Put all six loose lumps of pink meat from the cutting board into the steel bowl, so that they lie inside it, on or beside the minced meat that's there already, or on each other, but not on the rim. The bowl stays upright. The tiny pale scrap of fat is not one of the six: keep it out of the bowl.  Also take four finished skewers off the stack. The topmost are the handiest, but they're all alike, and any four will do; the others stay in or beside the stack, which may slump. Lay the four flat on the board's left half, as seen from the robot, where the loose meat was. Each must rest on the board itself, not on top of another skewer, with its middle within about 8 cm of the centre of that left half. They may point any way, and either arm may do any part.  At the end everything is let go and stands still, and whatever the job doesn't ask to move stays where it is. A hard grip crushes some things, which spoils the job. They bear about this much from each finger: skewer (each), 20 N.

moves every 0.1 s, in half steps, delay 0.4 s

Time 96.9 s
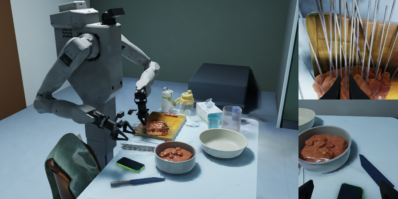C521 R484688601588534467466498406089e344670678 L498720704512599497524500597012e505652812

L498502501
hold
hold
hold
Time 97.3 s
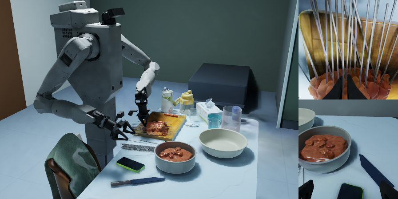C521 R484688601588534467466498406089e344670678 L499721704512599497524500597005e505652812

L500486500
L500470500
L501446502
L502428495e528470501
L509438495e530470500
L512454498
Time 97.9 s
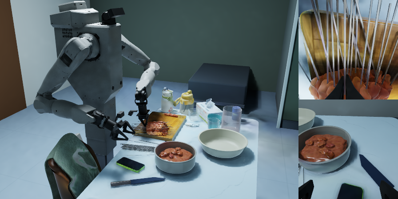C521 R484688601588534467466498406089e344670678 L498721705512599498524499597003e505652812

L506478500
L498494501
hold
hold
